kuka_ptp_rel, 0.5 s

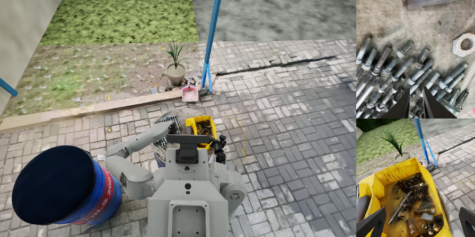R joints 31 7 -8 127 -14 -29 3, 439 -255 154, 93 0 -36, -11 -95 -28, 89. L joints 37 40 -64 -105 -39 25 88, 469 98 83, 0 0 -100, -86 51 0, 16. Camera -154 37 1460, 50 1 -86, 2 -100 1

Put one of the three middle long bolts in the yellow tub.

L: PTP_REL {A1 8.60, A2 -3.12, A3 -5.42, A4 9.26, A5 5.38, A6 -14.73, A7 -2.62}
L: GRIP(18.2)
